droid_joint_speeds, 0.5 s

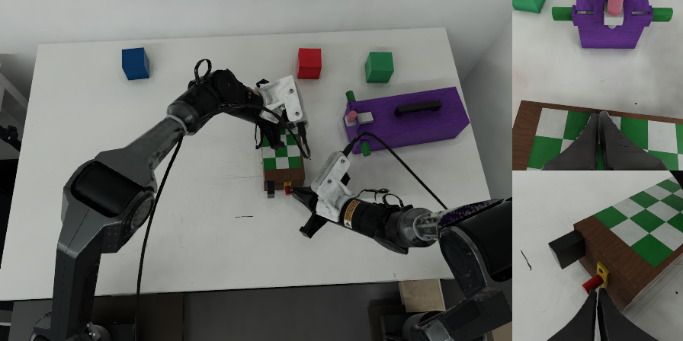R joints 21 102 -20 -37 -46 8, 270 -90 37, 50 64 -58, 79 -61 1, 0. L joints -32 130 -103 -45 47 75, 409 -82 80, 11 -64 -76, -99 -15 -2, 0. Camera 0 -1 853, 37 -1 -93, -3 -100 0

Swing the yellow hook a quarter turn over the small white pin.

[0.00, 0.00, 0.00, 0.00, 0.00, 0.00, 1.00, 0.01, -0.07, 0.04, 0.01, 0.01, -0.02, 1.00]
